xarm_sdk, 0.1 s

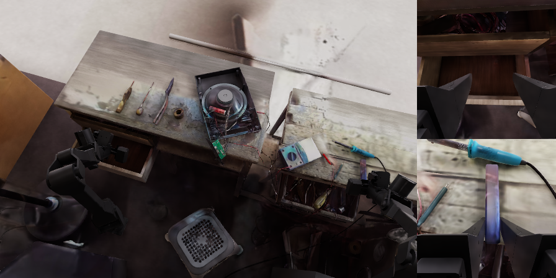R 451 -459 -1, 63 16 -76, 20 -98 -4, 17. L 291 575 -37, 56 7 -83, 4 -100 -6, 61. Camera -11 41 1062, 39 12 -91, 31 -95 0
right.set_servo_cartesian([450.8, -458.7, -1.3, -176.9, -40.2, 9.7])
right.set_gripper_position(169)
left.set_servo_cartesian([291.3, 574.6, -37.0, -175.7, -34.1, -0.3])
left.set_gripper_position(599)

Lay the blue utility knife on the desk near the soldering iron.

right.set_servo_cartesian([450.9, -458.7, -1.2, -177.0, -40.2, 9.8])
right.set_gripper_position(0)
left.set_servo_cartesian([291.1, 574.4, -37.1, -175.7, -34.2, -0.3])
left.set_gripper_position(602)
